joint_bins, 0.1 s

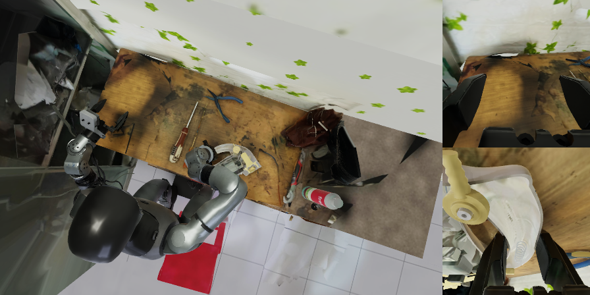R joints -99 -46 111 -24 -7 47 59, 264 -128 29, 24 -25 -94, 69 72 -1, 27. L joints -13 26 42 -49 -30 73 -26, 292 229 166, 94 -20 -28, -20 -98 3, 82. Camera 229 -167 940, 7 2 -100, 32 -95 0

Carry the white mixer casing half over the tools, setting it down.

126 126 134 120 121 125 126 0 129 128 128 128 127 127 128 244
